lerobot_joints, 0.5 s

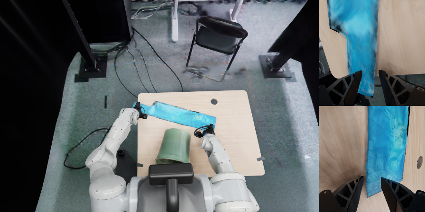R joints -103 -63 75 -93 -57 32 34, 369 -302 27, 53 -18 -83, 79 -25 56, 29. L joints 59 -67 -41 -57 49 5 -40, 525 159 28, 44 -14 -89, -84 28 -46, 28. Camera 21 32 1316, 39 -1 -92, -3 -100 0
{"right_j1.pos": -102.9, "right_j2.pos": -63.4, "right_j3.pos": 74.9, "right_j4.pos": -92.8, "right_j5.pos": -57.1, "right_j6.pos": 31.8, "right_j7.pos": 34.1, "right_grip.pos": 36, "left_j1.pos": 58.5, "left_j2.pos": -67.4, "left_j3.pos": -41.0, "left_j4.pos": -56.9, "left_j5.pos": 48.9, "left_j6.pos": 5.0, "left_j7.pos": -40.4, "left_grip.pos": 36}

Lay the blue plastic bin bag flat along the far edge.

{"right_j1.pos": -101.9, "right_j2.pos": -63.9, "right_j3.pos": 74.8, "right_j4.pos": -90.9, "right_j5.pos": -56.9, "right_j6.pos": 30.9, "right_j7.pos": 33.4, "right_grip.pos": 37, "left_j1.pos": 57.9, "left_j2.pos": -68.5, "left_j3.pos": -40.8, "left_j4.pos": -54.3, "left_j5.pos": 49.0, "left_j6.pos": 4.2, "left_j7.pos": -39.2, "left_grip.pos": 37}
